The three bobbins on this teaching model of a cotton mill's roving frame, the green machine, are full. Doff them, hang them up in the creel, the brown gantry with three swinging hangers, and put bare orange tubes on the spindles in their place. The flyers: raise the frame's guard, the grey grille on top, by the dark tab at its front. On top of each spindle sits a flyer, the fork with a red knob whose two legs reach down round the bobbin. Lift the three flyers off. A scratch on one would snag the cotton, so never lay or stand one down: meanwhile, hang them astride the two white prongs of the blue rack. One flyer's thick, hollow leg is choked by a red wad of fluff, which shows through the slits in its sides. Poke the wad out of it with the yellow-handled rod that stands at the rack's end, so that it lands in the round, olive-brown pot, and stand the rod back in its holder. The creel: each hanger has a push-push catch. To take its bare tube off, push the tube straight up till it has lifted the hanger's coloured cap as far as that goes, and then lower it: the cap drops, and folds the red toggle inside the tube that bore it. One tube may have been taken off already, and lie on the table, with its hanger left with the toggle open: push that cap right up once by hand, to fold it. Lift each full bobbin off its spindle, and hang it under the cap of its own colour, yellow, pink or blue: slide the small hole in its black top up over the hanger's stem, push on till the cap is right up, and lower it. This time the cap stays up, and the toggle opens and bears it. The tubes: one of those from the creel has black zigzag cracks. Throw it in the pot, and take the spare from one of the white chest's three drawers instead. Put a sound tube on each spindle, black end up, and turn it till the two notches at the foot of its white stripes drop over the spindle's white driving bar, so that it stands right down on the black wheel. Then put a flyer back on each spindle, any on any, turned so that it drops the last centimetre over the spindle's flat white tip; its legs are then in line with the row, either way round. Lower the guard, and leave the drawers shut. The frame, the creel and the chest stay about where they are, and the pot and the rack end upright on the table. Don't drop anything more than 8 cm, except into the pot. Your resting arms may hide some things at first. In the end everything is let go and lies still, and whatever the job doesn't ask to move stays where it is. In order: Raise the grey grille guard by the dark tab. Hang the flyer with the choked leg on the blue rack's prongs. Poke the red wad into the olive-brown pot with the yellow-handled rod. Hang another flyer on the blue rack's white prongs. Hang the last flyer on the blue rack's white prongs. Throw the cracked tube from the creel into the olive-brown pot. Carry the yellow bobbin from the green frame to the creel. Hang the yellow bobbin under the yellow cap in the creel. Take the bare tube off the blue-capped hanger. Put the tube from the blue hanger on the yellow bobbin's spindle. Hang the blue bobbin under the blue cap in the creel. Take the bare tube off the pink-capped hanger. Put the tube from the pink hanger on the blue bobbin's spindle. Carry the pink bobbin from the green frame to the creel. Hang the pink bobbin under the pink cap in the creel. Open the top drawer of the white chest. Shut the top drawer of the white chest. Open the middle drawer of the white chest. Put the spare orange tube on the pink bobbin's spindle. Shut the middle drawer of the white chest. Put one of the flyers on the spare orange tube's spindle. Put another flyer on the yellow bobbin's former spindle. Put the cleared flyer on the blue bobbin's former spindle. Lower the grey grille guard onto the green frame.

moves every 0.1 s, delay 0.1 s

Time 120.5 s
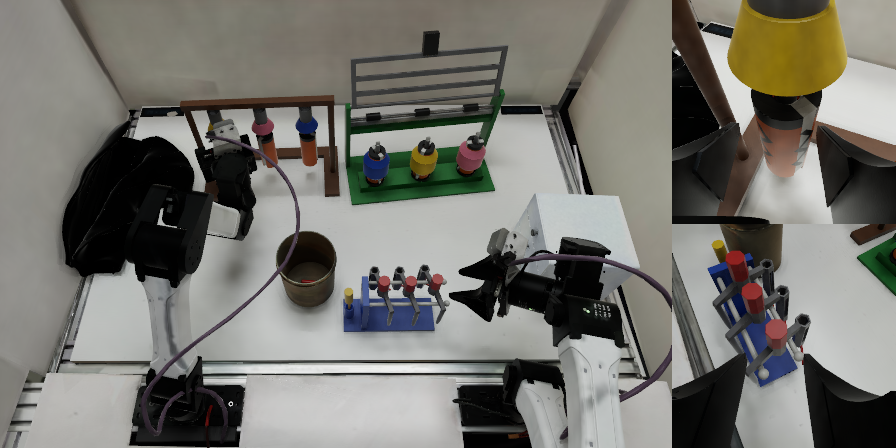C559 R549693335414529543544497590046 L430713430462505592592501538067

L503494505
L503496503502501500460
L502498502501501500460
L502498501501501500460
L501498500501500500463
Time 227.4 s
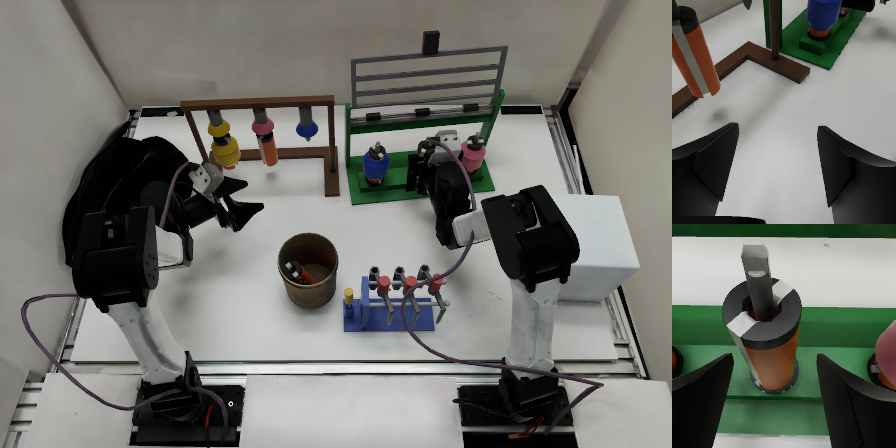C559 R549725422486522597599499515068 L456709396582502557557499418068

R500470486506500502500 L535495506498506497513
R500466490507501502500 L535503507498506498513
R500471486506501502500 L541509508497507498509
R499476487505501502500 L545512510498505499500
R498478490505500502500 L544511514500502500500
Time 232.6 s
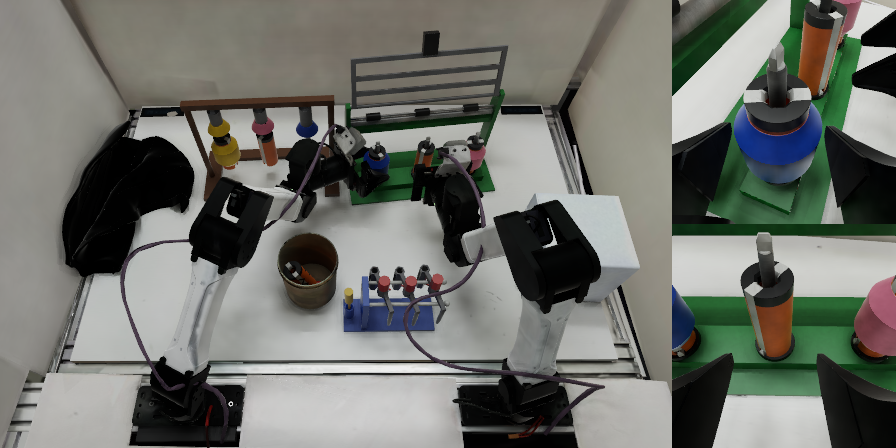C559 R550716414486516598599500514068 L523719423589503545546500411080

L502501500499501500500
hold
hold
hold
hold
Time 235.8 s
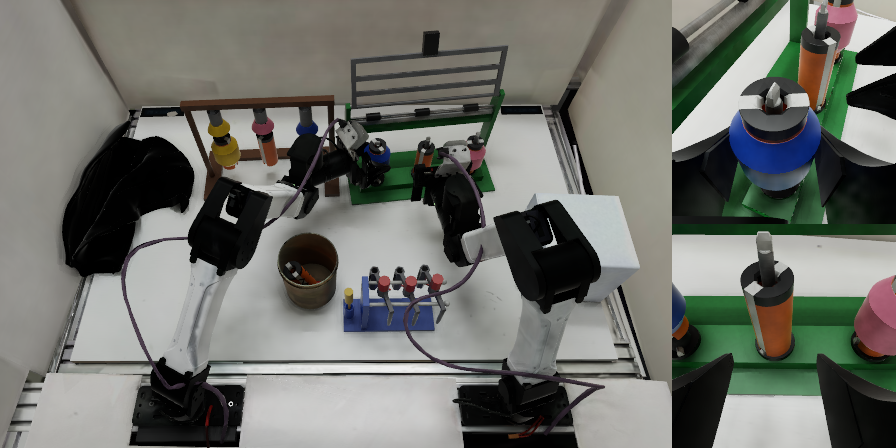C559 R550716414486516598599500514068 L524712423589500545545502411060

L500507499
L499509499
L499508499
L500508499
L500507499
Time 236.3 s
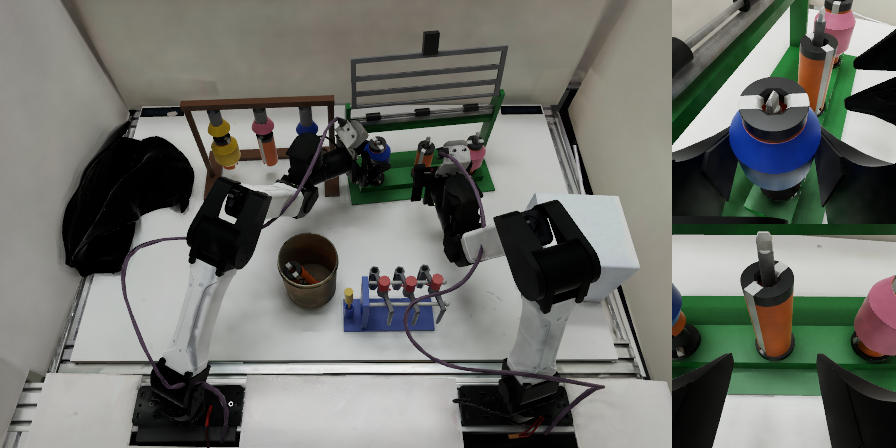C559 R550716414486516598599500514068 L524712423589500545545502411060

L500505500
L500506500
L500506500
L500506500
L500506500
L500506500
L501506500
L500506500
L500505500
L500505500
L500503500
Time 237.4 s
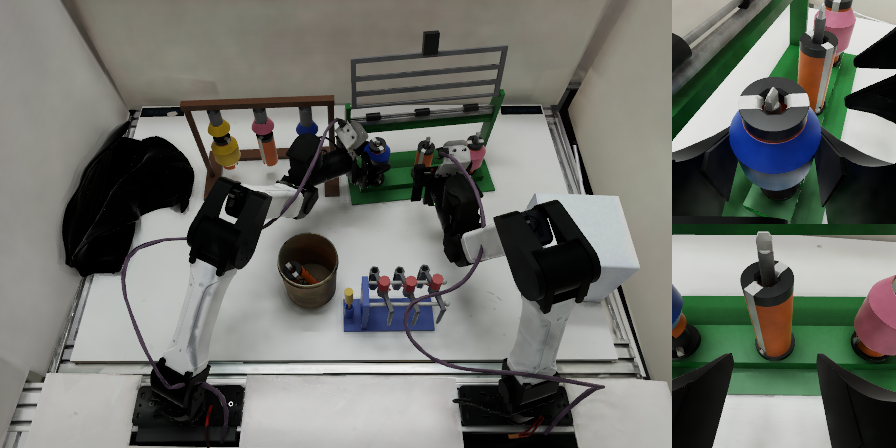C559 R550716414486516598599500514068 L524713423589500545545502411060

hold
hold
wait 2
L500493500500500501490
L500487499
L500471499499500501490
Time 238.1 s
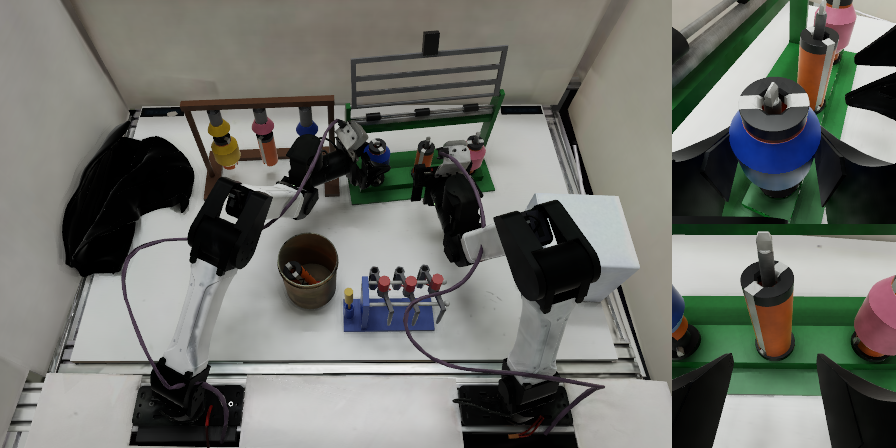C559 R550716414486516598599500514068 L524713423589500545545502411060

L500454499
L500430500500500500490
L500426501503500499490
L501409502505501498490
L501425501505501498490
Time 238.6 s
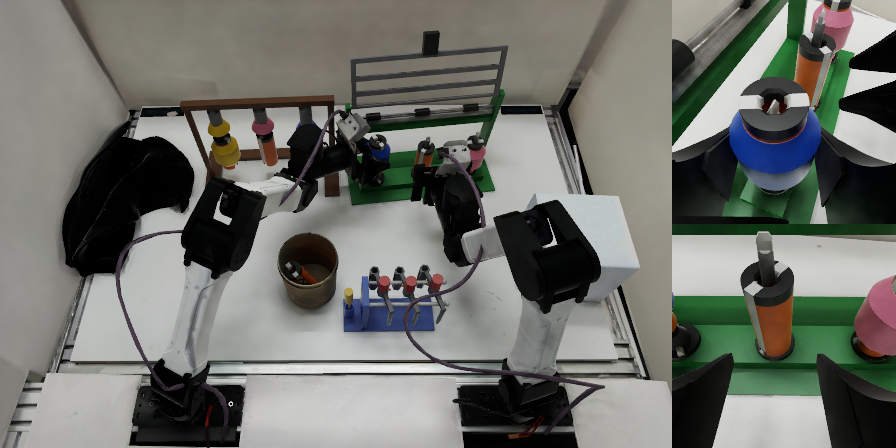C559 R550716414486516598599500514068 L524705423589505545546498411060

L501428499503501499490
L500427497
L499426496
L498421496502500499490
L490428488503499499490
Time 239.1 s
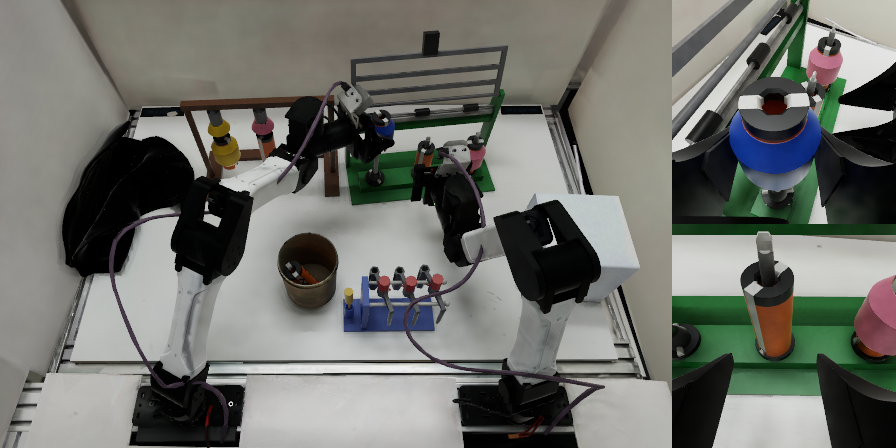C559 R550716414486516598599500514068 L524689424589506545545498411060

L483439483502497500490
L471456476501495500490
L462472472500493501490
L463483477499492501490
L461492484500491501490
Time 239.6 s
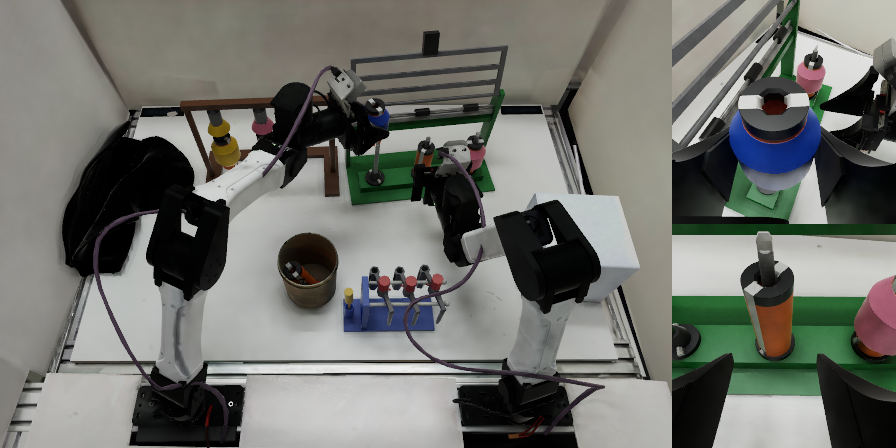C559 R550716414486516598599500514068 L517679415588508547548496412059

L461496489502490500490
L458503487502489500490
L467494492504490499490
L467490496507490498490
L467488498508489498490
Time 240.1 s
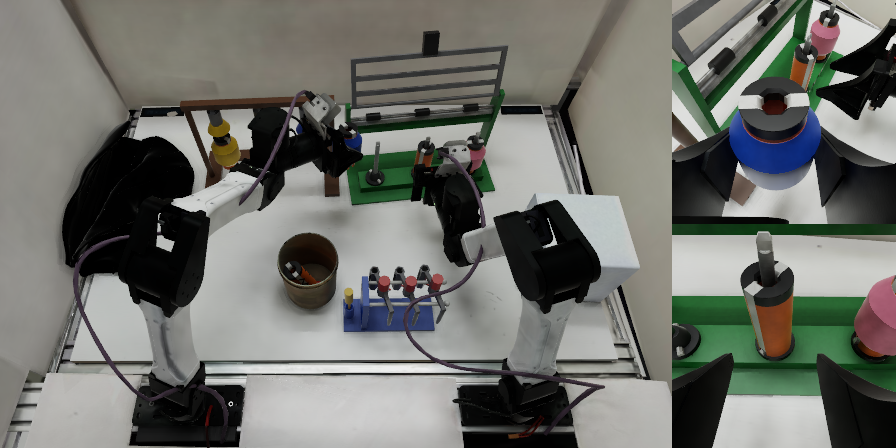C559 R550716414486516598599500514068 L505689411582514555557493418059

L461496496508487498490
L467492499507489498490
L466491501508487498490
L464490503509486498490
L458495502509484498490
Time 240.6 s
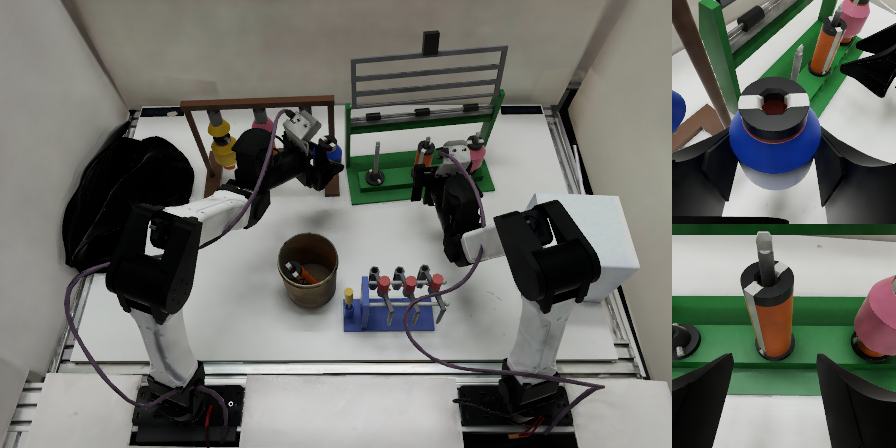C559 R550716414486516598599500514068 L494697408575515565566493425059

L464490504508486498490
L464491508509483498490
L464492509510481498490
L463496508510480498490
L465503513510479498490
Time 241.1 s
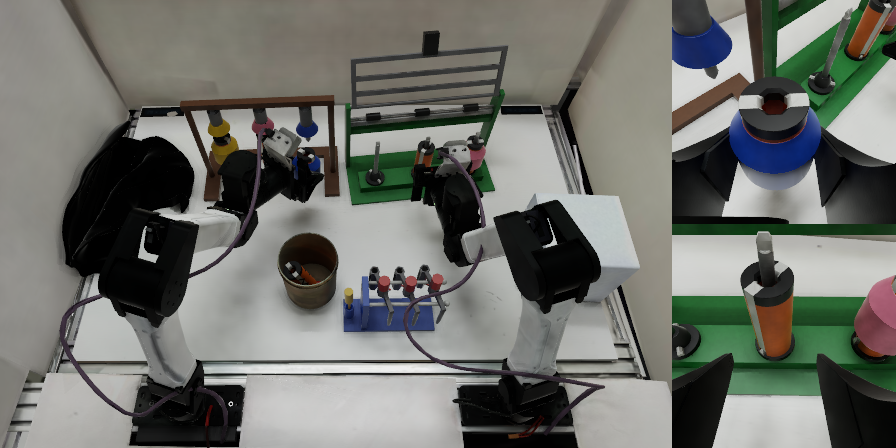C559 R550716414486516598599500514068 L482706408562515577578495438059

L470507520511479498490
L478507520510482498490
L486517519508485499490
L492518517507488499490
L498515519508490498490
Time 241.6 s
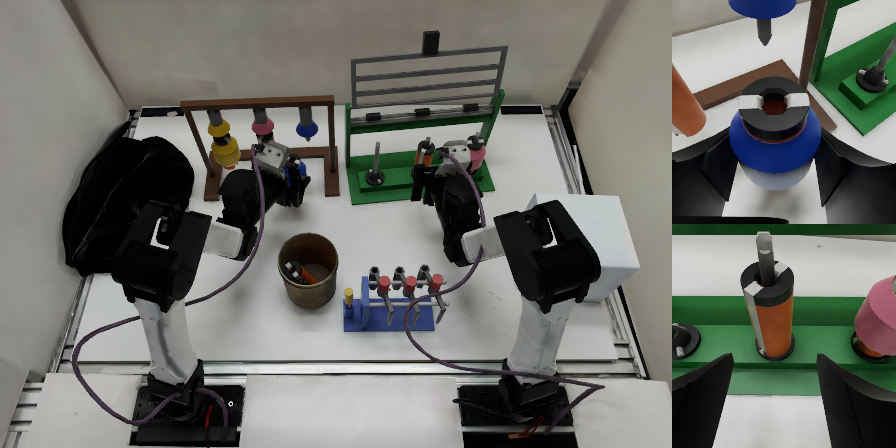C559 R550716414486516598599500514068 L474714414546511588589498454059

L502516519508491498490
L509507524509493498490
L512497531510494498490
L515484537511496497490
L514483536509498498490
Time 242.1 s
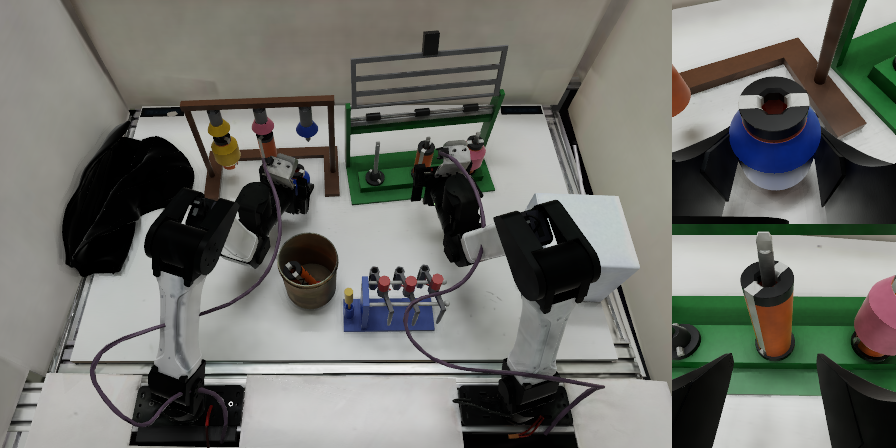C559 R550716414486516598599500514068 L477727420541510591591499459059

L511483528507499498490
L509486524505499499490
L508490520503499499490
L508493519
L508495517
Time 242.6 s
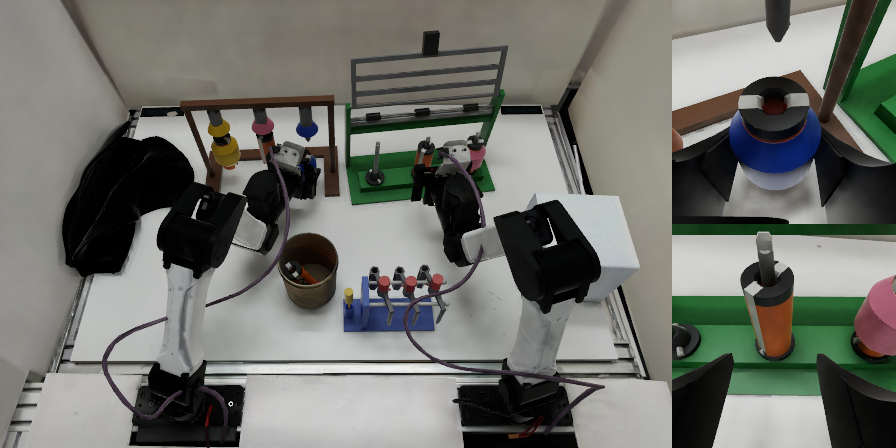C559 R550716414486516598599500514068 L480724428541504591591499459059

L507496514
L507495513
L507494513
L507494514
L506493513
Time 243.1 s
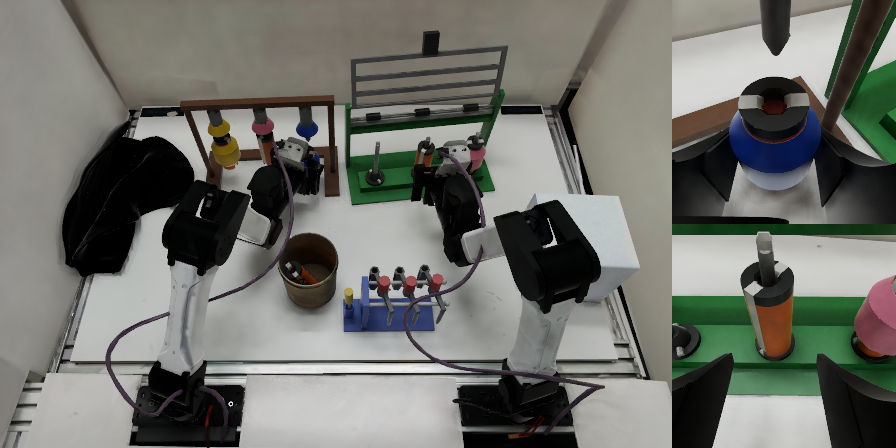C559 R550716414486516598599500514068 L481725431541505591591499459059

L504493510
L503493507
L503493506
L503492506
L503492506
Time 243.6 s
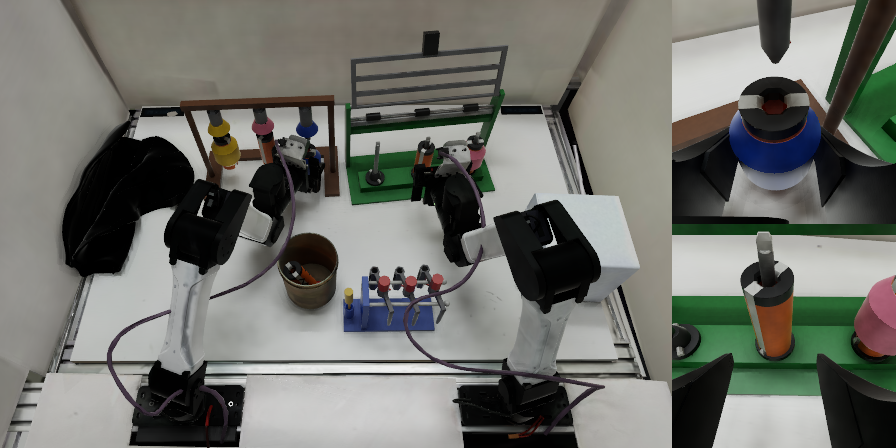C559 R550716414486516598599500514068 L482725432541505591591499459059

L503492505
L502495503
L500498502
hold
hold
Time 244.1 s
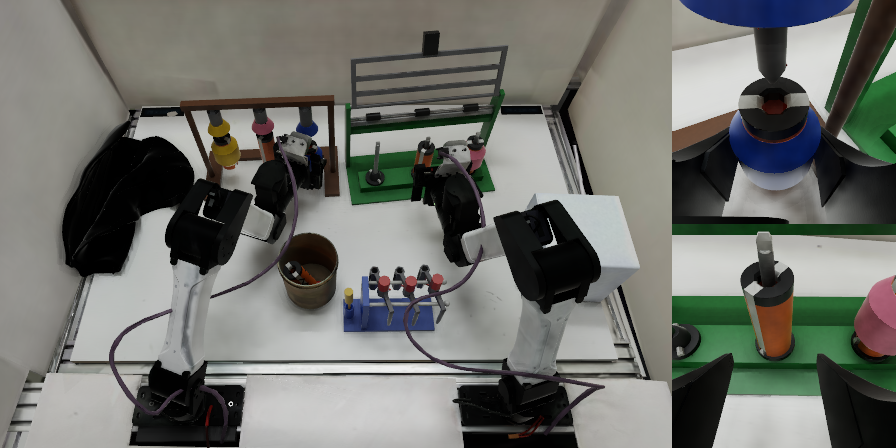C559 R550716414486516598599500514068 L483724434540504592592499460059

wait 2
L499495500
L499491500501500500490
L500487500
L500481500
L500475500
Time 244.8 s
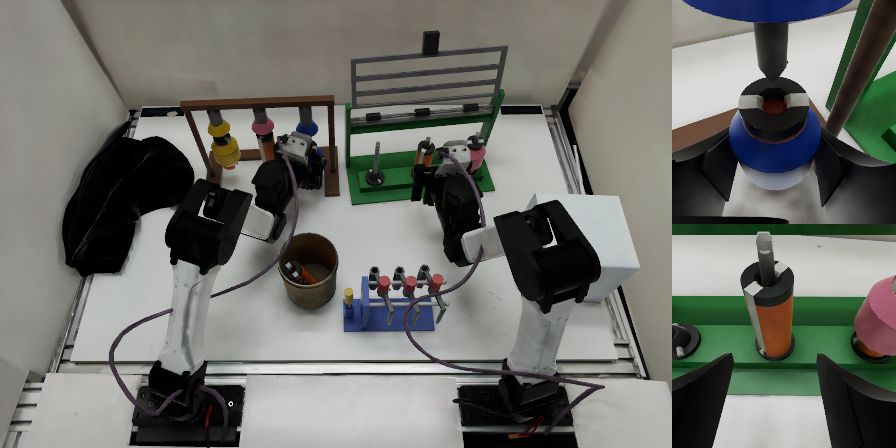C559 R550716414486516598599500514068 L483725434540506592592499460059

L500469500503500499490
L500460500504500498490
L500453500505500498490
L500451500505500498490
L500452499505500498490
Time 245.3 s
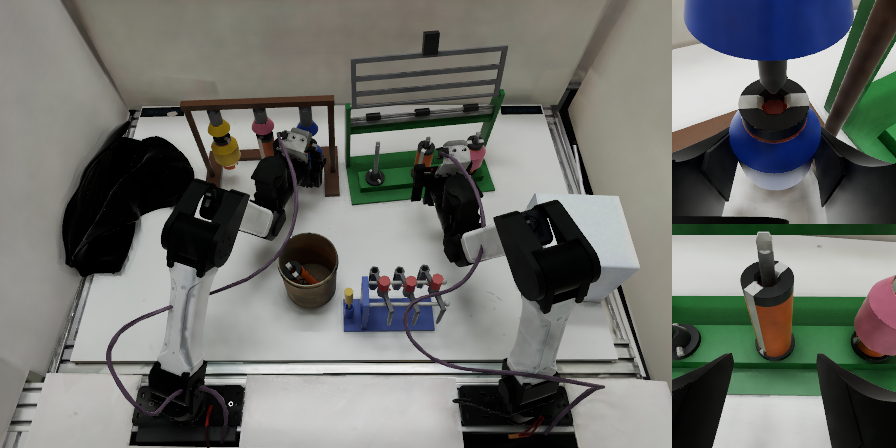C559 R550716414486516598599500514068 L483720433540506592592499460059

L500456499504500499490
L500458499503500499490
L500459499503500499490
L500458500504500499490
L500459500504500499490
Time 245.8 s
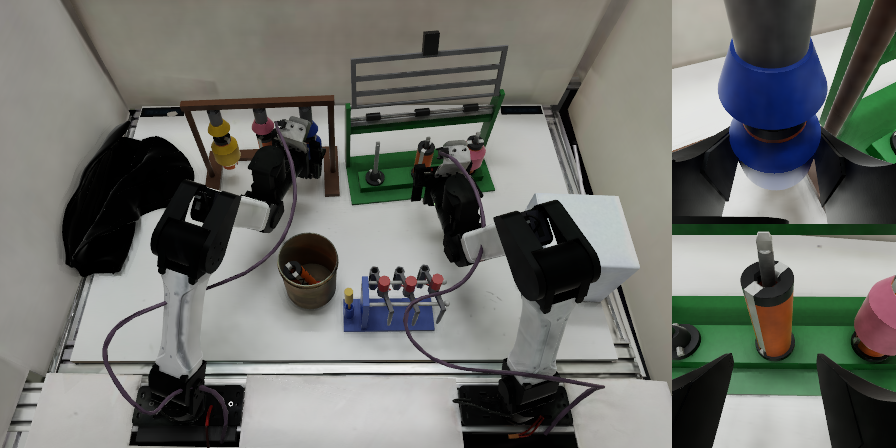C559 R550716414486516598599500514068 L483712433540506592592499460059

L500460500504500499490
L500466500504500499490
L500470499504500499490
L500469500505500498490
L500469500506500498490
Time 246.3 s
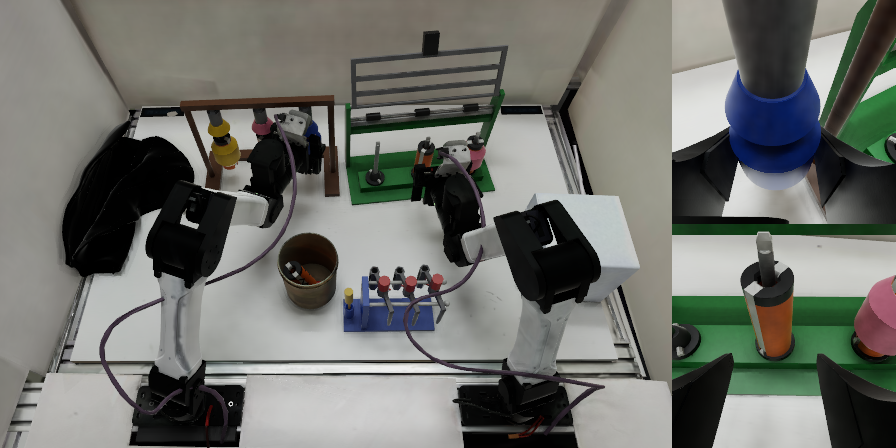C559 R550716414486516598599500514068 L483710433540508591592499460059

L500469500506500498490
L500469500506500498490
L500469500506500498490
L500472500506500498490
L500480501505500498490
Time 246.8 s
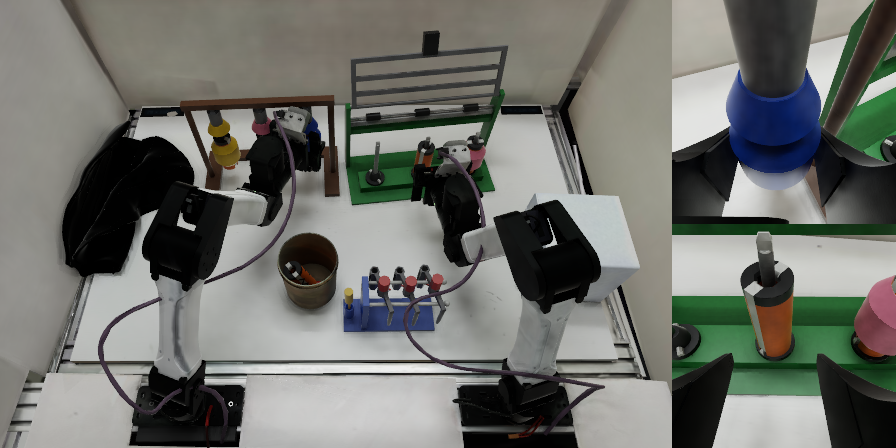C559 R550716414486516598599500514068 L483705433540506592592499460059

L500490501503500499490
L500491502504500499490
L500491502504500499490
L500491502504500499490
L500492502504500499490
L500492502504500499490
L500498502503500499490
L501504502503500499490
L501511501503500499490
L501516501503500499490
L501520501503500499490
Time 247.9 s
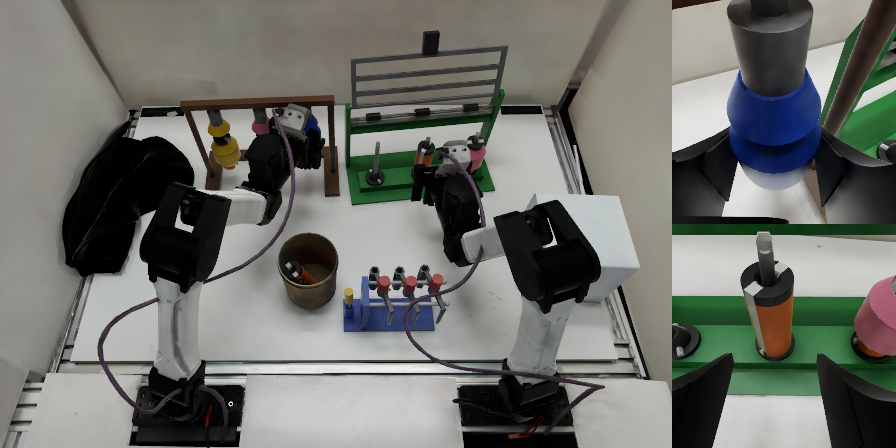C559 R550716414486516598599500514068 L483705433540505592592499460059

L501523500
L501526498
L501530497
L500530496
L500533496497501501490
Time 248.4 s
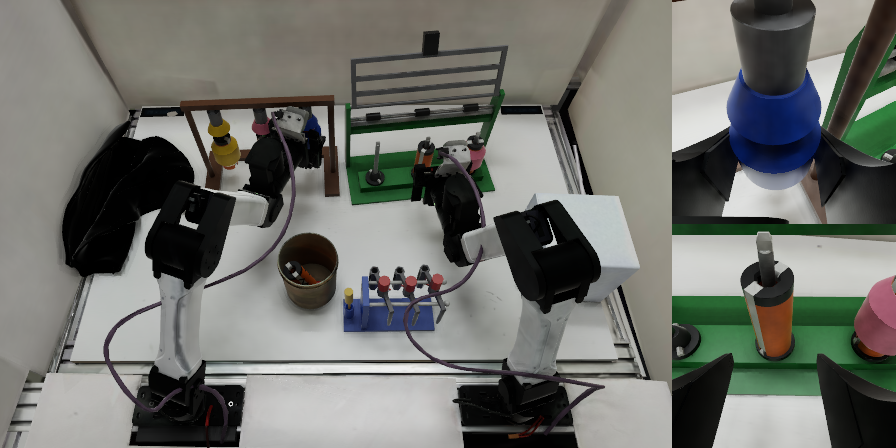C559 R550716414486516598599500514068 L483704435539499592592500461059

L500536495496501501490
L500538494495501502490
L500539494494501502490
L500539493493501502490
L500539493493501503490
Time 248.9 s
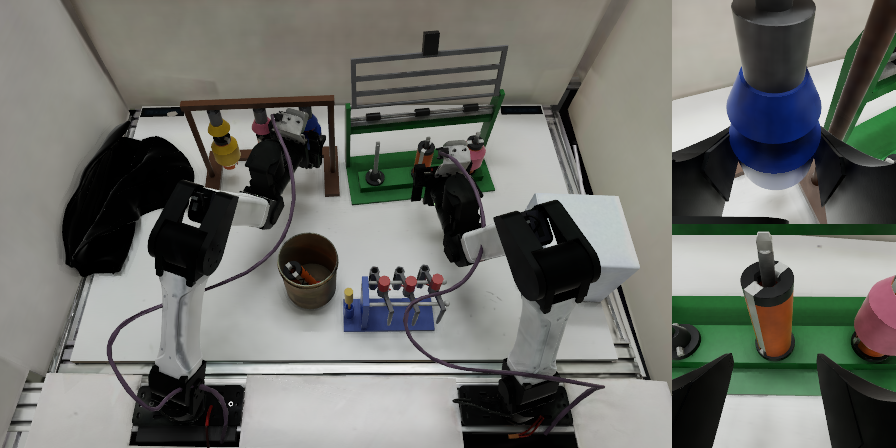C559 R550716414486516598599500514068 L483704435539496592592500461059

L499539493492501503490
L499538493492501503490
L500539493492501503490
L499538494492500503490
L499536495491500503490
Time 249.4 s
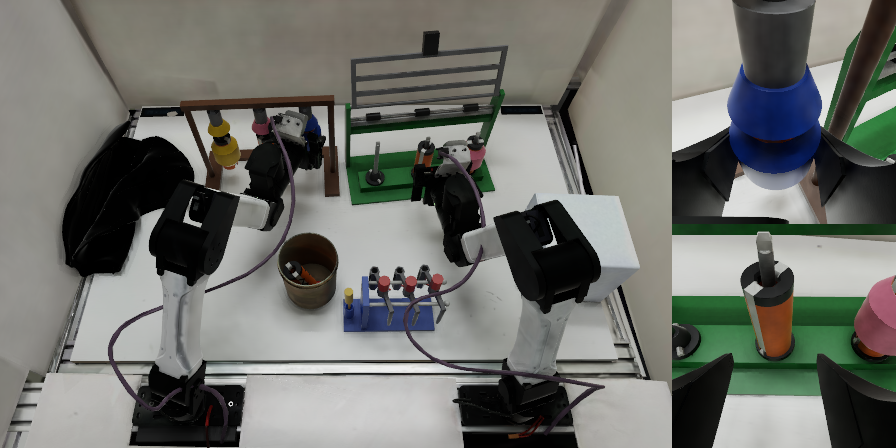C559 R550716414486516598599500514068 L483706434539495592592500461059

L499529496492500503490
L500523496493500503490
L500519497494500502490
L500517497494500502490
L500514498495500502490
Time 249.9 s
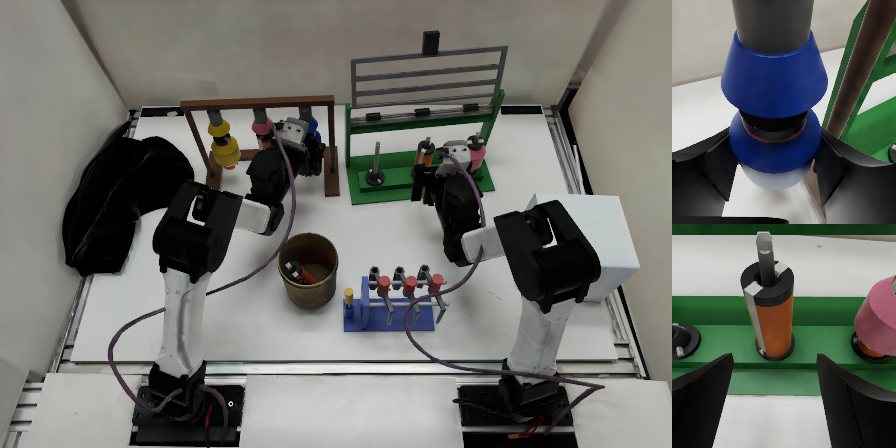C559 R550716414486516598599500514068 L483711434539499592592500461059

L500509499496500501490
L501504499
L501504499
L501504499
L501504499
L501504499
L501504499
L501504499
L500504500
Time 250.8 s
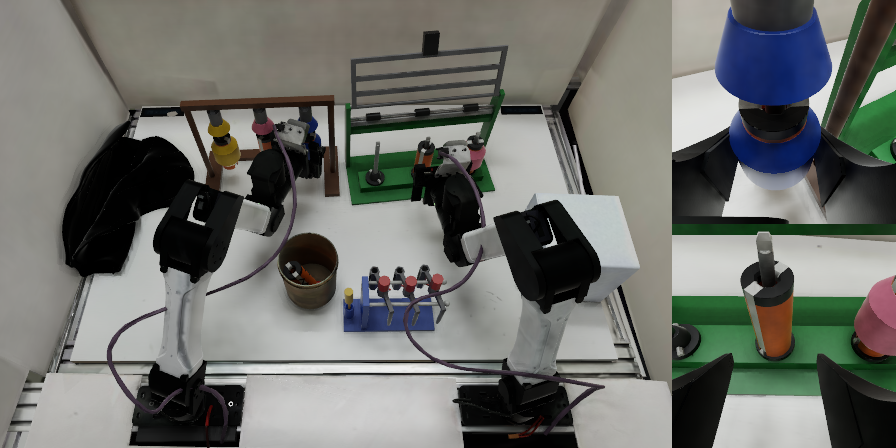C559 R550716414486516598599500514068 L482712433539500592592499461059

L500504500
L500504500
L500504500
L500502500
L500499500
L500499500498500501515
L500498500499500500515
L500498501499500500513
L500485503505500498500
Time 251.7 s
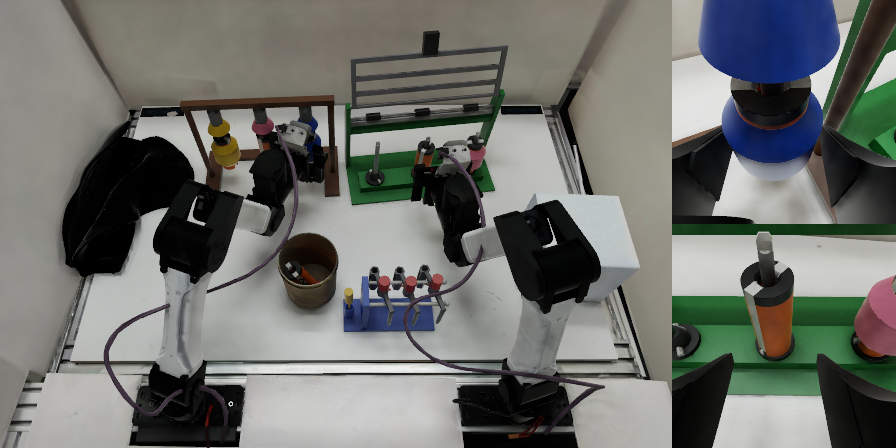C559 R550716414486516598599500514068 L483718432539510592592499461073

L499478505508500497500
L500474506510500497500
L500473506510500497500
L500474506510500497500
L499475506509500497500
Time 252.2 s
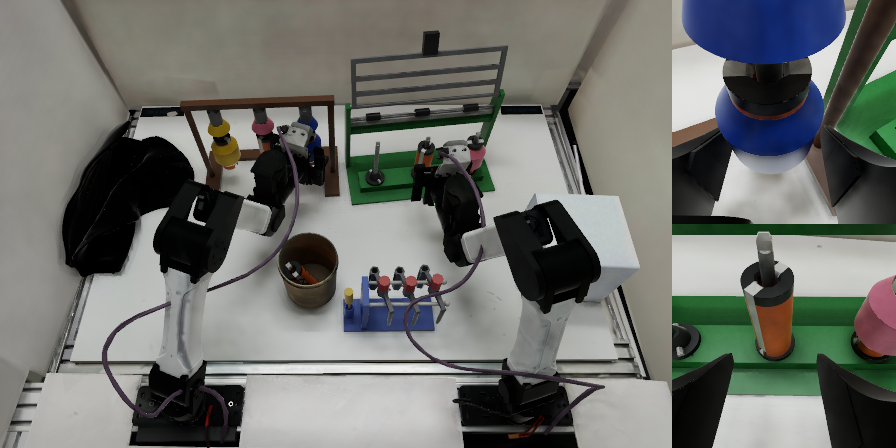C559 R550716414486516598599500514068 L483718432539510592592499461073

L500478505508500497500
L500482503506500498500
L501487502504501499500
L501491502
L501494501
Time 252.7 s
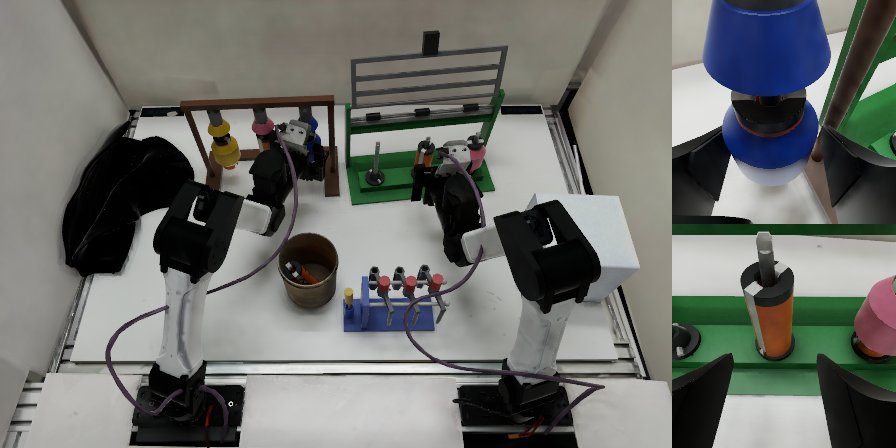C559 R550716414486516598599500514068 L483714433539504592592499461073

L500495501
L500495501
L500495501
L500496501
L499497501
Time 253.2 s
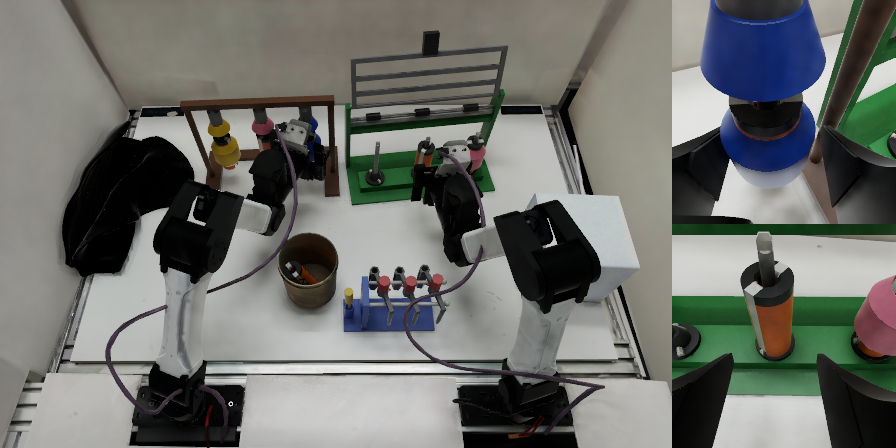C559 R550716414486516598599500514068 L483713433540503592592499460073

L499498500
hold
hold
L499502500
L499504500
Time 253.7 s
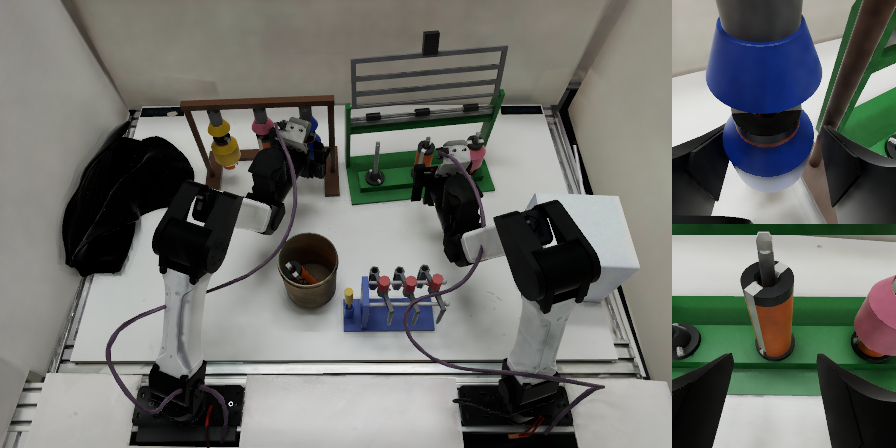C559 R550716414486516598599500514068 L484712433540502592592499460073

L499504500
L499503500
L499503500
L499502500
hold
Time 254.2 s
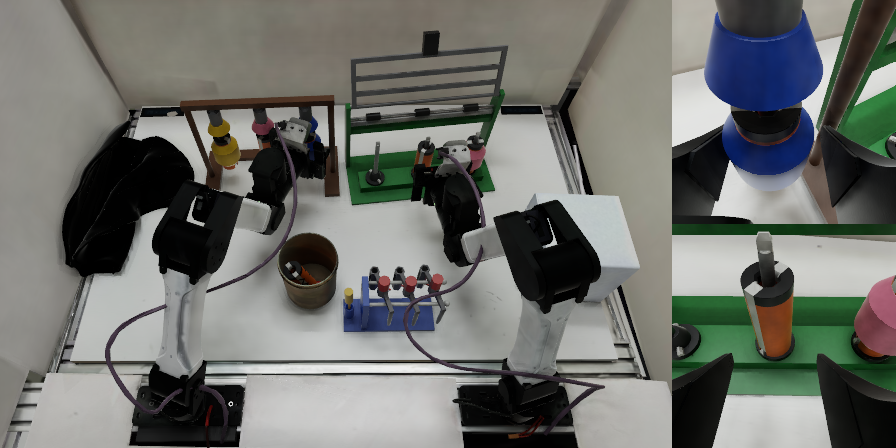C559 R550716414486516598599500514068 L483712433540503592592499460073

hold
L498502494501500500500
L497502488
L493502475502503499500
L489502463502506499500
L483498457501505498500
L478492458501503497500
L482490466501501497500
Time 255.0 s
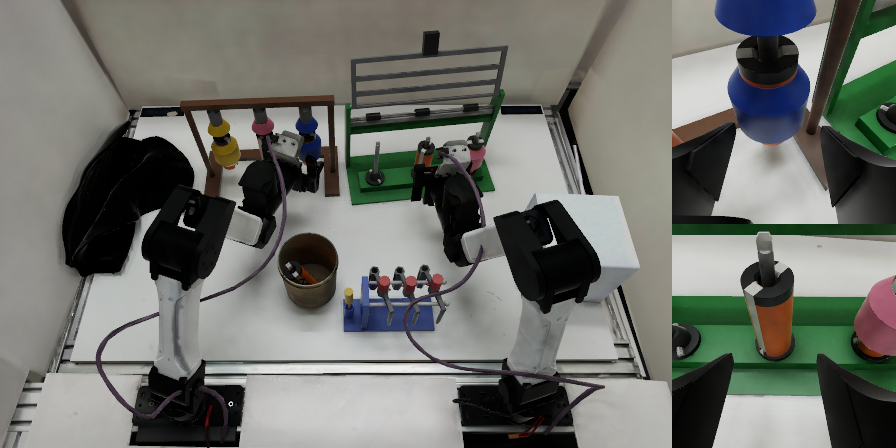C559 R550716414486516598599500514068 L478714422543505590590499457073

L483487471499497496500
L482487473496494495500
L484494475494493496500
L485499479493493497500
L486507487492493498500
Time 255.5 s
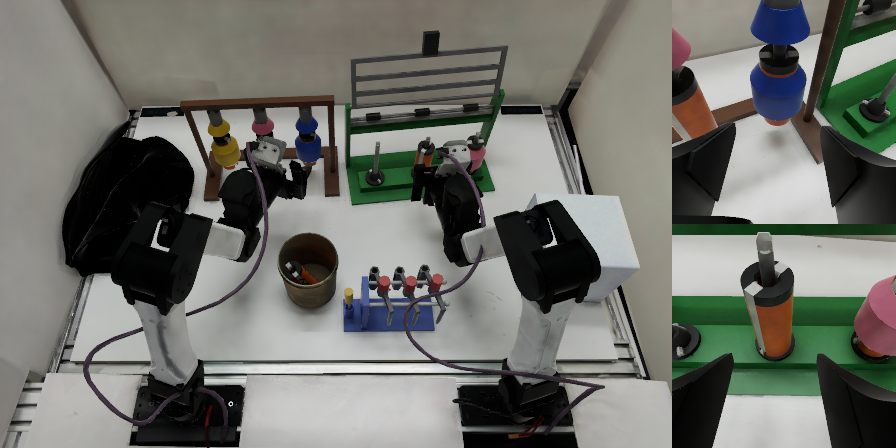C559 R550716414486516598599500514068 L473702413541500591591496459073

L486516490490492499500
L485516492489491499500
L483511493489490499500
L485509493490490499500
L487510494491491499500
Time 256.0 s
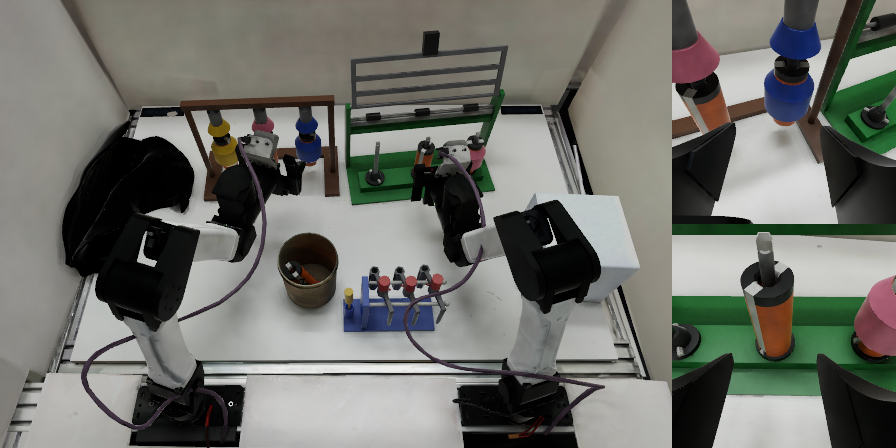C559 R550716414486516598599500514068 L470698412534504594594493466073

L488514496492492500500
L489517497492493500500
L489515498494493500500
L488511499495492500500
L484511500496489501495
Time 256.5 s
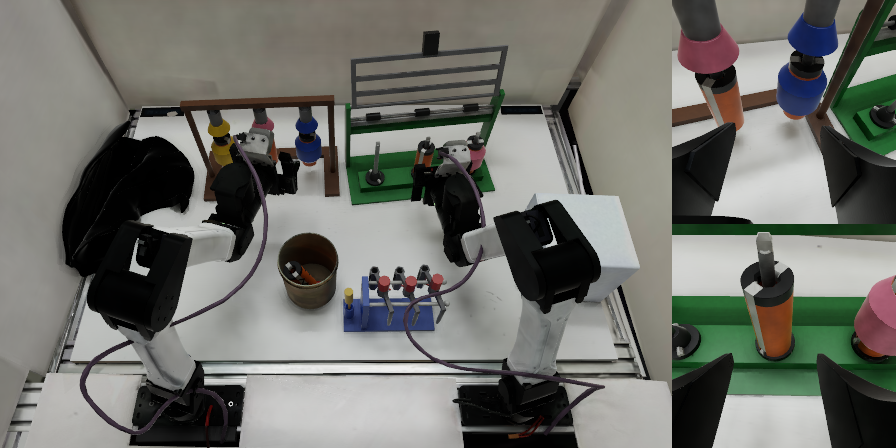C559 R550716414486516598599500514068 L467699412528508596596492472073

L479514500497487502495
L477520504498486503500
L476527506498486504500
L481527505498489504500
L484531505498491504500
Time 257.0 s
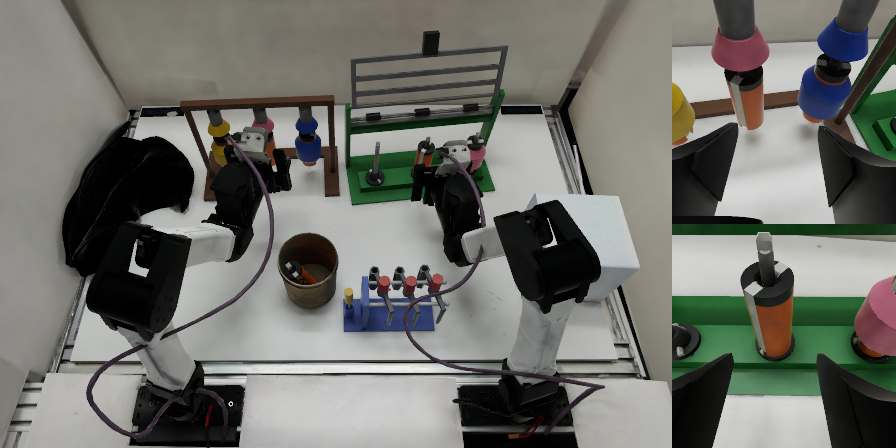C559 R550716414486516598599500514068 L461700413517509598598493484069

L488530505498494504500
L490526507499494504500
L490525509499495504500
L491521510499495504500
L492517512500495504500
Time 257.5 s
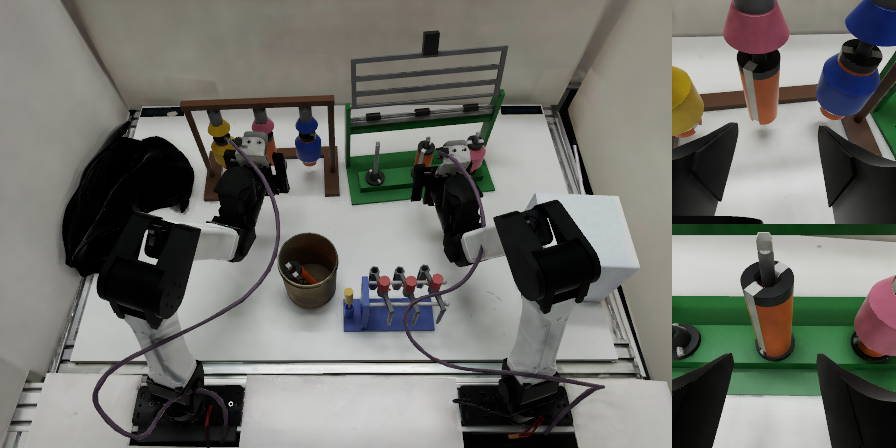C559 R550716414486516598599500514068 L459706415513511599599496488069

L492513513501495503500
L493513512501495503500
L493514509500496503500
L494515509500496502500
L495514510500496502500
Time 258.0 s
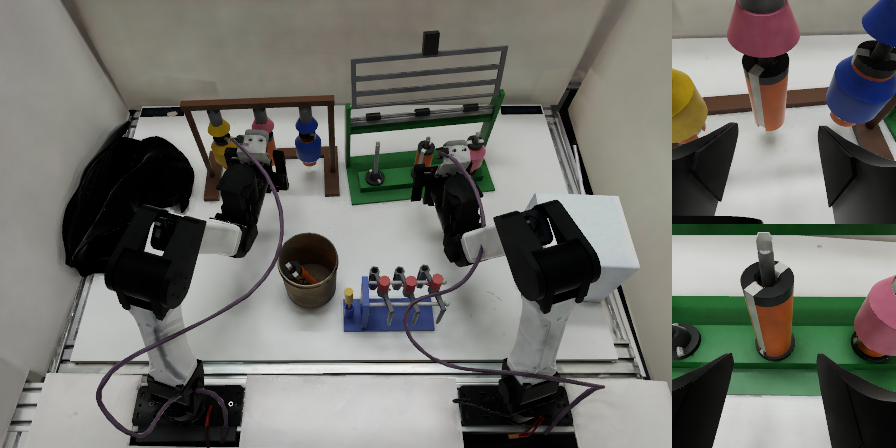C559 R550716414486516598599500514068 L458707418510510599599498490069

L496514508500497502500
L496514506500497502500
L495513503499497502500
L496512503499497501500
L496513503499497501500
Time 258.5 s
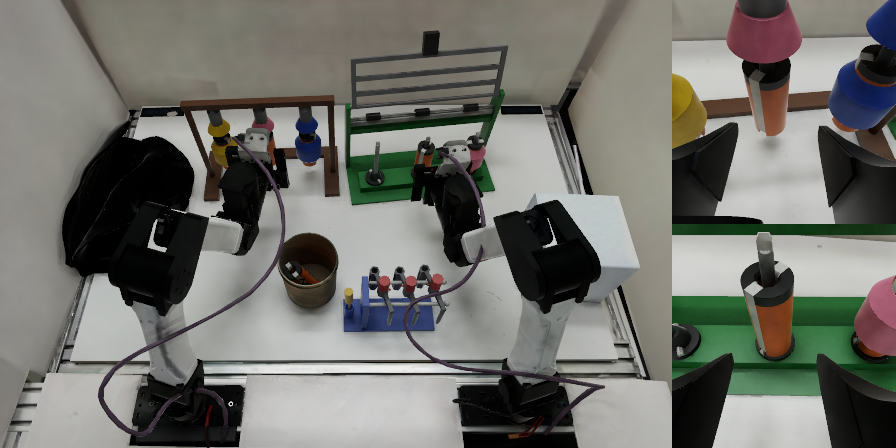C559 R550716414486516598599500514068 L458707420509509599600498491069

L496513503499497501500
L496512502
L497508501
hold
L499498500
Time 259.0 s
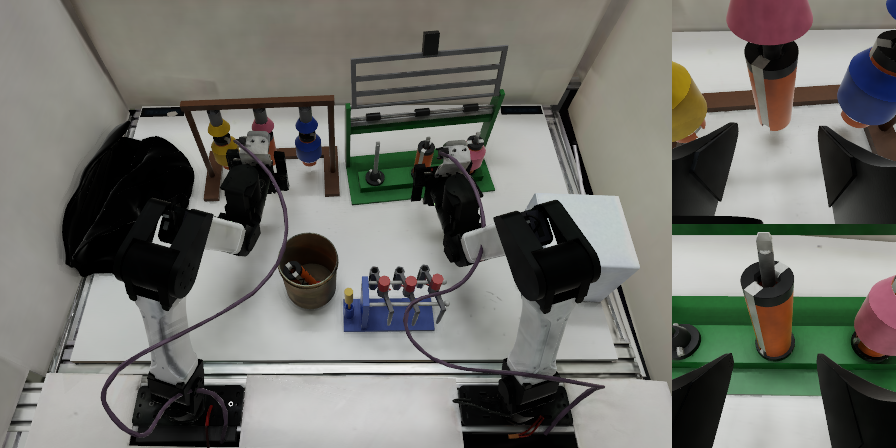C559 R550716414486516598599500514068 L457711421507511599600499493069

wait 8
L501502499
hold
hold
hold
hold
hold
hold
L501502504
L501502509500501501500
L501503518
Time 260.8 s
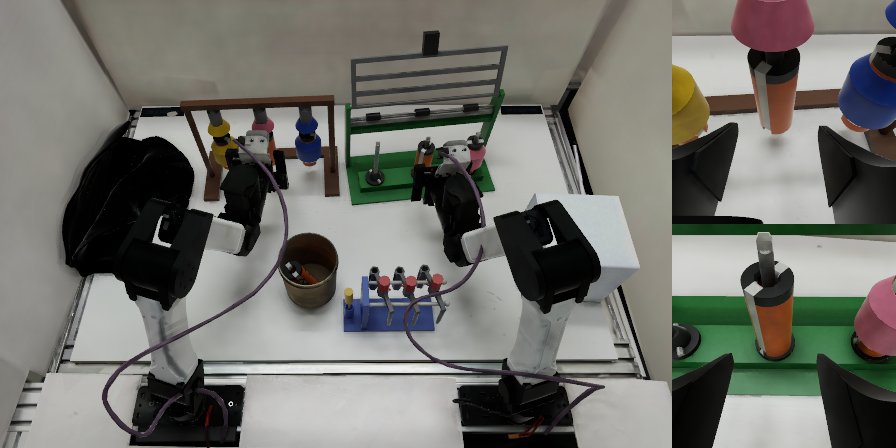C559 R550716414486516598599500514068 L457711421506510599600499494069

L501501524
L500498523
L501498519
L502499515
L502500514
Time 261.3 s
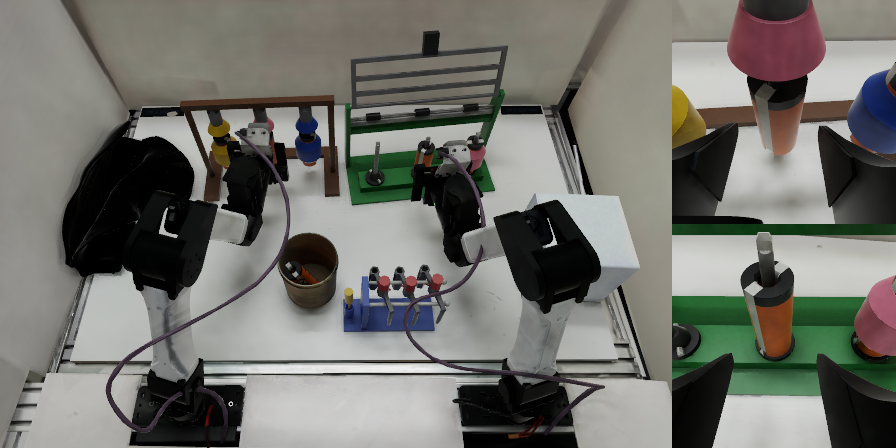C559 R550716414486516598599500514068 L457711428505509599600500495069

L502501513
L501501511
L501501511
L502501511
L502500510499501500500
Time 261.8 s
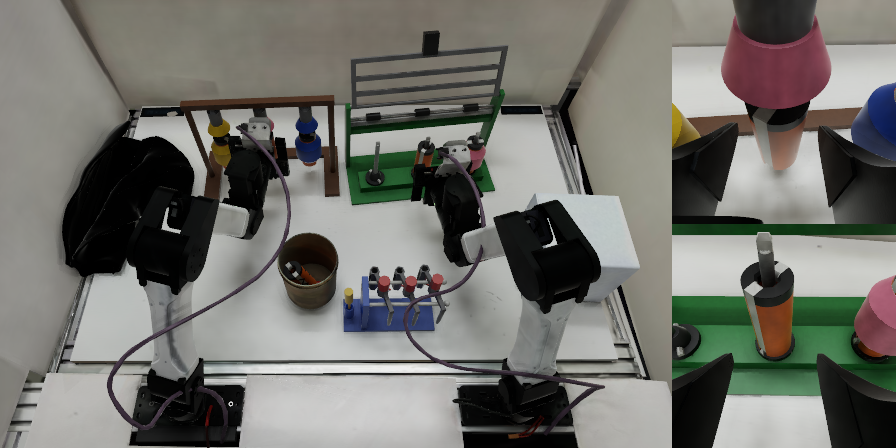C559 R550716414486516598599500514068 L457712432505509599600500495069

L502500508
L501499505
L501499504
L501499504
L501499504
